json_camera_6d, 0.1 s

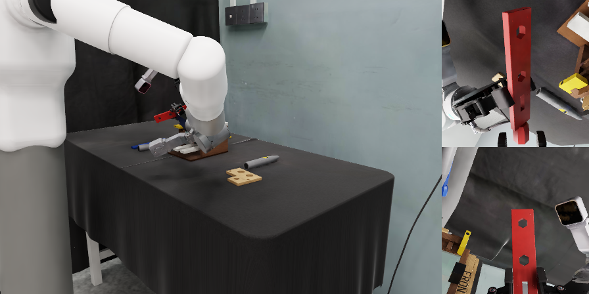R -142 -105 1162, -48 -30 83, -39 -77 -50, 24. L -100 -148 1163, 41 87 -29, 33 16 93, 32. Camera 360, -1 -97 -26
{"right": {"position": [-0.142, -0.105, 1.162], "rotation": [-0.788, 0.560, -0.255, -0.388, -0.773, -0.501], "gripper": 0.024}, "left": {"position": [-0.100, -0.148, 1.163], "rotation": [-0.850, 0.476, 0.224, 0.333, 0.156, 0.930], "gripper": 0.032}}

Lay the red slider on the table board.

{"right": {"position": [-0.141, -0.105, 1.162], "rotation": [-0.788, 0.561, -0.254, -0.388, -0.773, -0.501], "gripper": 0.000}, "left": {"position": [-0.097, -0.138, 1.160], "rotation": [-0.851, 0.476, 0.222, 0.332, 0.159, 0.930], "gripper": 0.033}}
